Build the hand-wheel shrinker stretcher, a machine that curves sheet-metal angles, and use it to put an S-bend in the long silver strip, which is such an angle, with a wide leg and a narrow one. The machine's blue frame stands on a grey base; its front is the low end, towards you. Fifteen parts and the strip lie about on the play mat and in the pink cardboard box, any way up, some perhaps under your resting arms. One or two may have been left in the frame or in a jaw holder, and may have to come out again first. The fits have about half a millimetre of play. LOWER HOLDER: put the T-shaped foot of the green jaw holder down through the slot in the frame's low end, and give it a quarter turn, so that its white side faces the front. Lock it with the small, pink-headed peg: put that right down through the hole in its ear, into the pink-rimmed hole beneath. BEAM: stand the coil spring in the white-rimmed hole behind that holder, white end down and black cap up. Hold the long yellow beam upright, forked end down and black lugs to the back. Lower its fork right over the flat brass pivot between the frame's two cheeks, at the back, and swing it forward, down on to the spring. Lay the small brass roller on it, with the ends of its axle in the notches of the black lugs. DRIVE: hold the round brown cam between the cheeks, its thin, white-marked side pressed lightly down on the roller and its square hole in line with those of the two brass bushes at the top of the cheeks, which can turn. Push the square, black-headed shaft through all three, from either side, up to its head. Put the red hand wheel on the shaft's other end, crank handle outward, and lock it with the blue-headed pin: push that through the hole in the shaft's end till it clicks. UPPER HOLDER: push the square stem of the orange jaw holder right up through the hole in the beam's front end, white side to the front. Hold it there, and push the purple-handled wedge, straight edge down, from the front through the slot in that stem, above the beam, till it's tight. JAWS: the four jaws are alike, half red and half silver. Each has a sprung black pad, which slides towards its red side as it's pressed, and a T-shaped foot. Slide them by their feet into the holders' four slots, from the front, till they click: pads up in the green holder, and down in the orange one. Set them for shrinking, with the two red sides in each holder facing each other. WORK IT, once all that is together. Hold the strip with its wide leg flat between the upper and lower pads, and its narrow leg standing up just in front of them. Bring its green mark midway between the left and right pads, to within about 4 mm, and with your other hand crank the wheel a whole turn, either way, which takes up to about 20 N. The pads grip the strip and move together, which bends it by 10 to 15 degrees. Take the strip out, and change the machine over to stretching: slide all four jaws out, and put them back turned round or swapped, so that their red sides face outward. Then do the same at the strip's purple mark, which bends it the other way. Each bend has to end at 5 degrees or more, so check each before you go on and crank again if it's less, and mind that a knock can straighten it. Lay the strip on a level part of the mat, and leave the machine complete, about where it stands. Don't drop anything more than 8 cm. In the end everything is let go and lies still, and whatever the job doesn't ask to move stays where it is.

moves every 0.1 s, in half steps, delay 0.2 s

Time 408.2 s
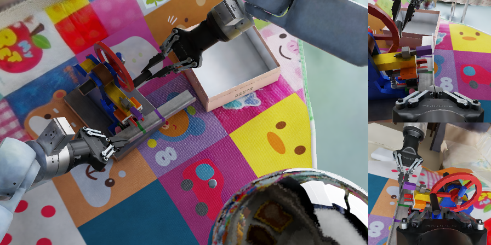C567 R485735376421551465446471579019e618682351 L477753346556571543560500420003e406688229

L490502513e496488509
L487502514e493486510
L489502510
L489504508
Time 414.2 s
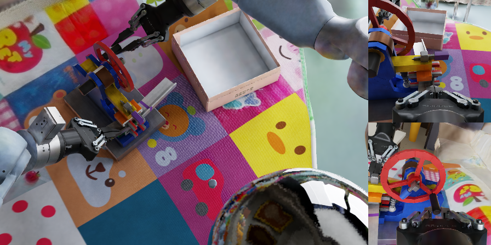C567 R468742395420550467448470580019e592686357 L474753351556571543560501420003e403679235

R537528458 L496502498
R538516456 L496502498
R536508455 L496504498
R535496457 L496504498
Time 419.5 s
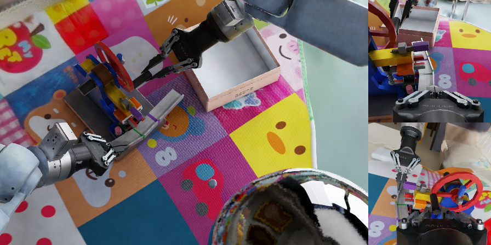C567 R485735376421551465446471579018e618682351 L479754343555572543561501421003e402675231

L515492496
L512492499
L508492502
L508490502
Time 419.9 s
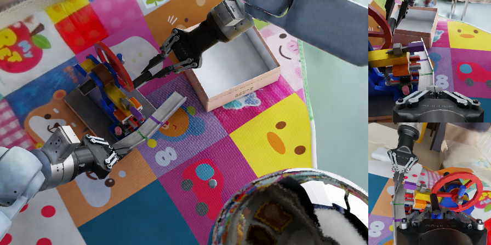C567 R485735376421551465446471579018e618682351 L480754342555572543561501421003e402675231

L508490502
L508492502
L510492502
L510490502
L510490502
L510492502
L510492502
L508490502
L508490502
R499498502500500500518 L510490502
R499498502500500500518 L510492502
R499500502500500500516 L525484481505496494498
R503510493498498499505 L539476459508492488498
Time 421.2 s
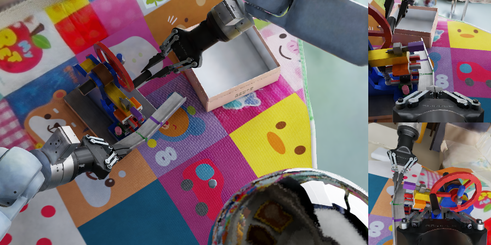C567 R485734377420550466447470580031e618682351 L480754342555572543561501421003e402675229

R511508494 L543508454506496487498
R520504496 L538540467506500492498
R525502498 L529560471503500495498
R529498500 L520556481
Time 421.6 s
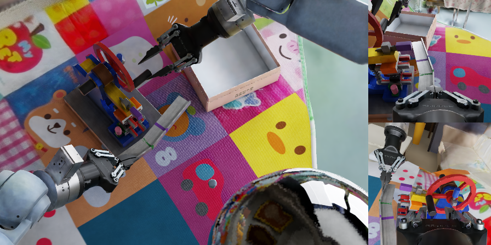C567 R485732378420549466448470580035e619681351 L485755336556567549565501424003e402675224

R531496499 L514548493502500496498
R529498498 L512538499
R524504496 L510530498
R519506493 L511520501504500497498e507522499
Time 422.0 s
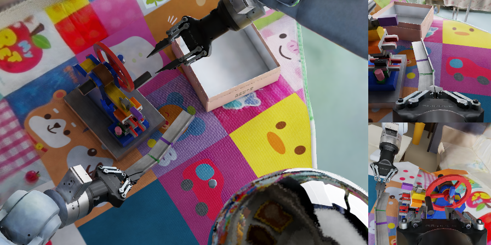C567 R491729381420549467448470580035e621679350 L487768332557566549566500424003e404679224

R517506492 L510516502e506520496
R514508493 L510506502
R509512491 L508502506
R506514487 L507502508
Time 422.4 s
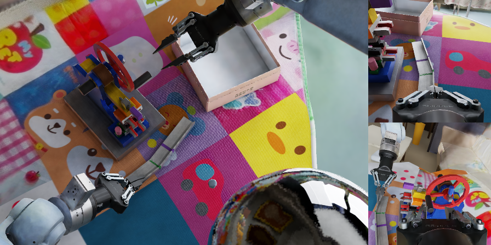C567 R493727382420549467448470580035e623679350 L488773331557565550566499425003e405682224

R506514487 L508502506
R506514487 L506502505
R506514487 L508504506
R506514487 L509504504
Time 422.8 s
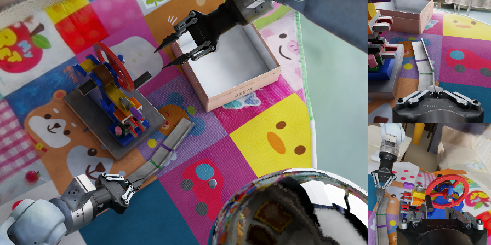C567 R493727382420549467448470580035e623678349 L487774332557565550566500425003e405683224

R505514489 L508500502
R502510492 L506500501
R502506496 L506500501
R502504496 L506500501
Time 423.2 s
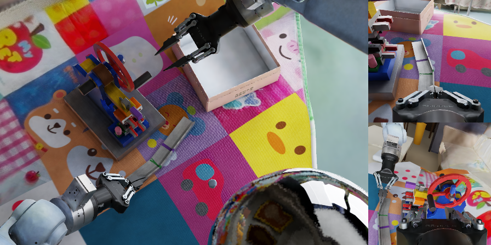C567 R494728381420550466447471580035e623678349 L488775332557564551566500425003e405684225

R502504496 L507500499
R502504496 L507500499
R502504496 L505500498
R499504497 L505500498
R501504498 L505500498
L504500500
L504500500
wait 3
R505486476496512498500 L500500500
R511468452494524495500 L497500501
R508470455496514498500
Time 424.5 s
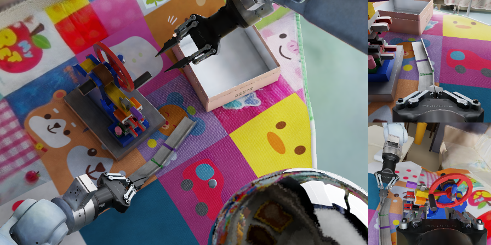C567 R494729380420551468450472582035e626678348 L488775332558564551566500425003e405684225

R502480444496516500496 L497500501500500500517
R509492438493530497495 L497498501500500500517
R511494443495518497500 L499498502500500500514
R504494435495514497500 L498494504500500500505
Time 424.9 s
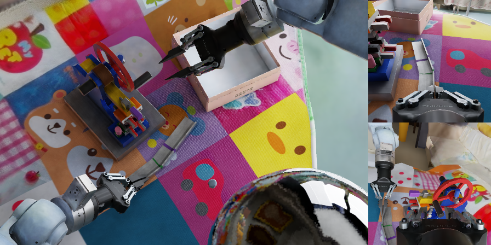C567 R497726372417552482466477591033e637674341 L488775332558564550565500424014e405684225

R508498440493528497500 L496494503
R510498436495520497500 L496494505
R506502430495518497500 L493484501
R506508435493528497500 L490472498
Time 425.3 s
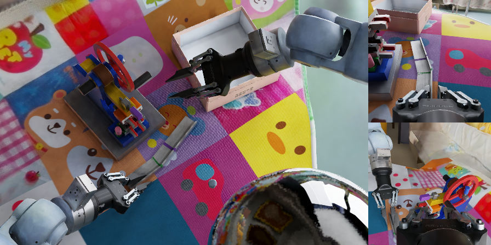C567 R499725360416553491478481596031e646671333 L488775332558564550565500424019e405684225

R505506436493518497500 L491472500
R504512435493520497494 L491458500
R504518444493532497494 L487446494
R497526426489532495493 L483436494
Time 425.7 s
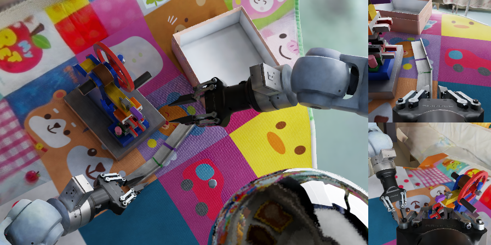C567 R500727352417555506497485599030e650670329 L487772330558565549565499424019e404681222

R492526437489534495500 L485436495
R484526453489530495500 L464456488
R481530465489528495500 L445476481
R483520483493520497500 L448492484
